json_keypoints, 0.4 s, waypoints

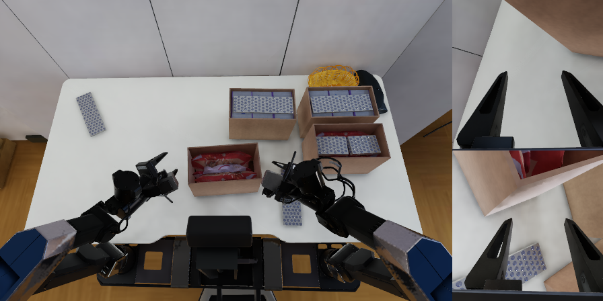R 232 -130 101, 56 52 -65, 83 -33 46, 57. L 256 167 104, 78 -45 -44, -61 -40 -68, 59. Camera -12 -16 861, 38 2 -92, 2 -100 -2
{"right": {"points": [165.0, -192.2, 178.7, 200.3, -117.7, 83.3, 264.3, -142.9, 118.7]}, "left": {"points": [162.7, 221.3, 156.1, 231.9, 151.5, 76.7, 280.3, 182.8, 130.7]}}

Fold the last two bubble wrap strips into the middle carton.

{"right": {"points": [128.4, -192.8, 168.2, 170.5, -116.3, 71.9, 241.9, -176.7, 106.9]}, "left": {"points": [216.1, 270.8, 150.1, 296.4, 214.1, 64.9, 341.1, 286.9, 117.8]}}
